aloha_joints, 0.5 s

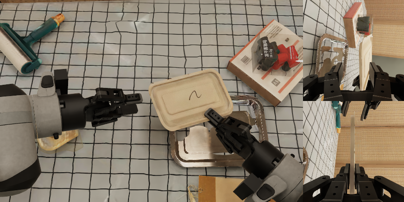R joints -1 13 -3 -166 132 93 48, 418 -96 144, 71 70 -6, 6 2 100, 7. L joints 46 19 -39 -146 -88 119 22, 450 82 143, 25 -93 -27, 12 -25 96, 40. Camera 184 37 786, 39 0 -92, 1 -100 0
[0.795, 0.330, -0.688, -2.548, -1.530, 2.070, 0.381, 0.47, -0.013, 0.235, -0.054, -2.894, 2.298, 1.626, 0.832, 0.08]

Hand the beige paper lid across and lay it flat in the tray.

[0.783, 0.583, -0.676, -2.472, -1.544, 1.929, 0.586, 0.47, -0.094, 0.303, -0.091, -2.854, 2.217, 1.548, 0.794, 0.00]
